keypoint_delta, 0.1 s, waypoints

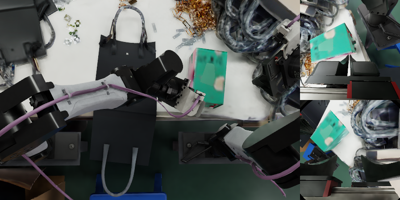R 360 699 195, -46 79 40, 76 12 64, 86. L 158 778 142, 82 56 -14, -35 29 -89, 3. Camera 852, 7 99 16, 100 -7 0

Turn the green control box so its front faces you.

R505493506499505489505507496 L506496499502498498505495506
